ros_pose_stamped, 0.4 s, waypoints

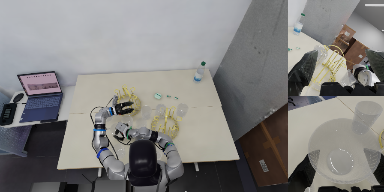R 284 175 108, 39 75 -54, 89 -46 0, 75. L 364 59 278, 13 -98 12, -84 -4 54, 81. Camera -129 -6 1128, 55 -1 -83, -6 -100 -3
right_pose: {position: {x: 0.2841, y: 0.1748, z: 0.1076}, orientation: {x: -0.750, y: -0.454, z: -0.412, w: 0.251}}
right_gripper: {position: 0.0751}
left_pose: {position: {x: 0.3642, y: 0.0591, z: 0.2783}, orientation: {x: 0.601, y: -0.277, z: 0.400, w: 0.634}}
left_gripper: {position: 0.0813}

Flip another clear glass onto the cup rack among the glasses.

right_pose: {position: {x: 0.2516, y: 0.0378, z: 0.1950}, orientation: {x: -0.673, y: -0.398, z: -0.519, w: 0.345}}
right_gripper: {position: 0.0584}
left_pose: {position: {x: 0.3478, y: 0.0124, z: 0.2817}, orientation: {x: 0.517, y: -0.221, z: 0.327, w: 0.760}}
left_gripper: {position: 0.0818}
